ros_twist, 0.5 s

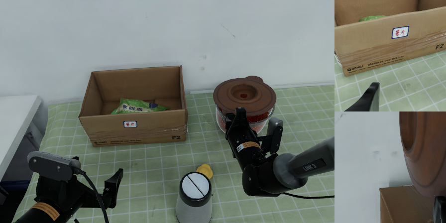R 450 -112 135, 96 7 -25, -25 -3 -97, 5. L 273 210 194, 85 -28 -44, -32 -95 0, 99. Camera 17 39 636, 68 3 -73, -1 -100 -5

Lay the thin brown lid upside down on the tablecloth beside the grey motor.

right_twist: {linear: {x: -0.075, y: -0.061, z: 0.075}, angular: {x: -1.22, y: -0.19, z: 0.39}}
right_gripper: {position: 0.000}
left_twist: {linear: {x: 0.000, y: 0.000, z: 0.000}, angular: {x: 0.00, y: 0.00, z: 0.00}}
left_gripper: {position: 0.100}
